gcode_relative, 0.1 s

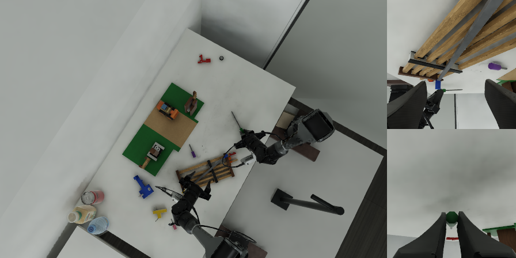R 205 -173 36, 53 -33 -78, 57 82 5, 12. L 268 102 69, -2 -70 -71, 100 -4 0, 69. Camera 291 131 1440, 8 -14 -99, -86 -50 0

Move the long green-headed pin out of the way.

T1 G91 G1 X-0.2 Y-0.3 Z-1.6 A0.0 B0.0 C0.0 S0.0
T2 G91 G1 X0.0 Y0.0 Z0.0 A0.0 B0.0 C0.0 S69.9
